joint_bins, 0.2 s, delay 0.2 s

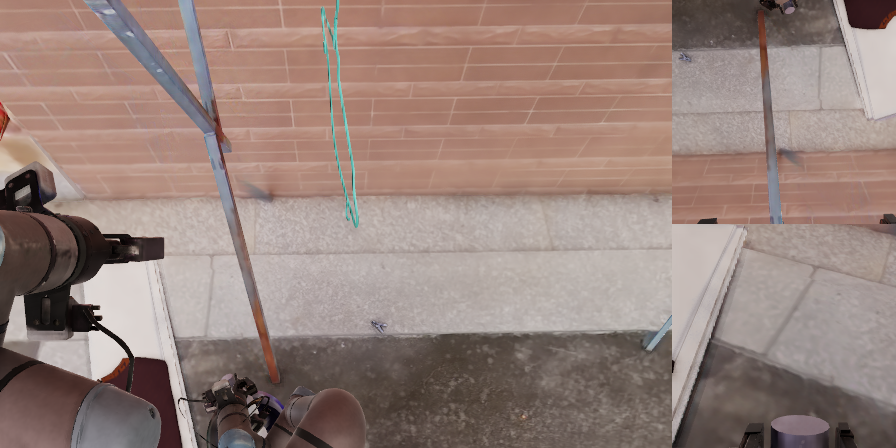R joints 150 7 65 -200 -114 208, 365 368 224, 62 27 -73, 40 -92 1, 42. L joints 73 -126 112 -103 -83 -15, 376 361 1038, 48 -1 -88, 1 100 -1, 88. Camera 82 73 1631, 49 0 -87, 1 -100 0

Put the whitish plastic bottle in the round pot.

128 127 129 128 129 128 217 128 128 128 128 128 128 255
